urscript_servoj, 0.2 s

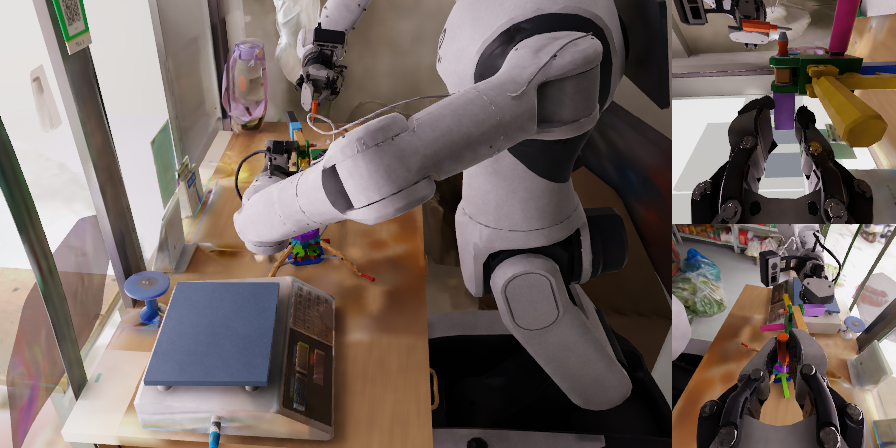R joints 44 -51 -82 -96 -39 -29 -70, 371 -134 325, -6 99 -16, 99 8 14, 10. L joints 2 -53 29 -81 95 39 40, 425 -3 279, 3 -100 -1, 2 1 -100, 19. Camera 245 1013 825, 6 -81 -58, -100 -7 0
servoj([0.7683, -0.8944, -1.4335, -1.6778, -0.6766, -0.4997, -1.2231]) # right
rq_move(233) # right
servoj([0.0341, -0.9227, 0.5079, -1.4136, 1.6523, 0.6796, 0.6970]) # left
rq_move(214) # left

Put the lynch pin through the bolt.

servoj([0.7411, -0.9029, -1.3560, -1.7350, -0.5691, -0.5157, -1.1715]) # right
rq_move(255) # right
rq_move(247) # left
